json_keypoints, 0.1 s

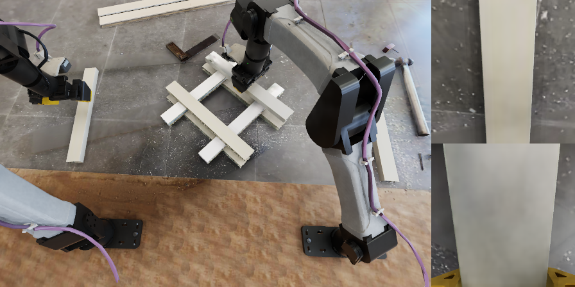R 450 -70 61, 5 5 -100, 72 -69 0, 40. L 374 473 69, 15 1 -99, 11 -99 0, 89. Camera 61 7 573, 34 3 -94, 3 -100 -2
{"right": {"points": [443.4, -76.7, 180.7, 428.2, -49.6, 61.0, 471.6, -91.3, 61.2]}, "left": {"points": [356.9, 471.0, 187.4, 380.6, 418.3, 68.9, 368.2, 526.9, 68.5]}}

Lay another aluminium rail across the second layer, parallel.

{"right": {"points": [444.7, -74.9, 190.2, 446.9, -57.5, 71.0, 461.3, -71.4, 71.0]}, "left": {"points": [355.0, 471.5, 184.1, 374.9, 416.8, 65.5, 363.1, 526.4, 64.3]}}
